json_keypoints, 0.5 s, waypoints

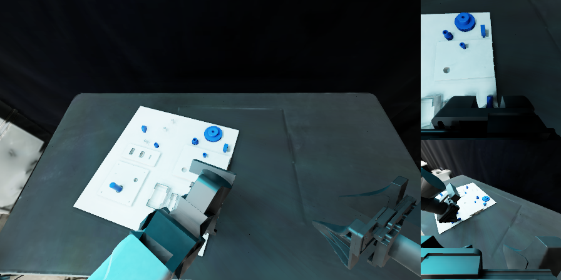R 298 -197 161, 69 50 -53, 58 -81 0, 73. L 311 46 24, 45 -18 -87, -35 -94 1, 11. Camera 238 19 530, 51 4 -86, 3 -100 -3
{"right": {"points": [215.1, -256.9, 225.1, 270.5, -159.6, 161.5, 325.0, -235.4, 161.4]}, "left": {"points": [256.9, 68.1, 128.4, 305.8, 31.3, 24.0, 316.9, 60.8, 23.6]}}

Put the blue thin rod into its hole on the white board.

{"right": {"points": [215.3, -256.8, 225.3, 270.7, -159.5, 161.8, 325.1, -235.3, 161.7]}, "left": {"points": [259.6, 77.6, 178.4, 317.2, 41.8, 78.8, 324.1, 60.6, 78.1]}}
